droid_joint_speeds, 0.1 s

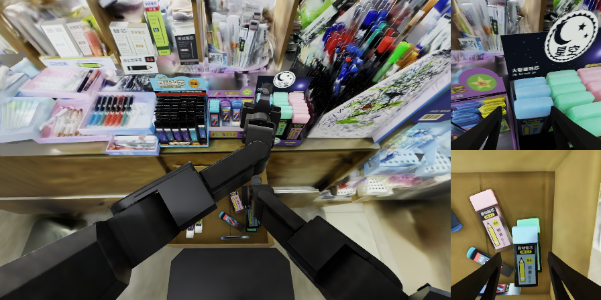R joints -10 1 38 -52 -27 -28 41, 452 -83 119, 25 0 -97, 0 -100 0, 53. L joints 28 4 -59 70 23 45 -19, 641 -86 421, 92 -18 -35, -20 -98 -1, 55. Torso joints 0. Base. Camera 218 25 882, 50 0 -86, 0 -100 0

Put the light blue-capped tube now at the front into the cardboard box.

[0.00, 0.00, 0.00, 0.00, 0.00, 0.00, 0.00, 0.47, 0.00, 0.01, 0.00, 0.00, -0.01, 0.00, 0.00, 0.43, 0.000, 0.000, 0.000, 0.00]
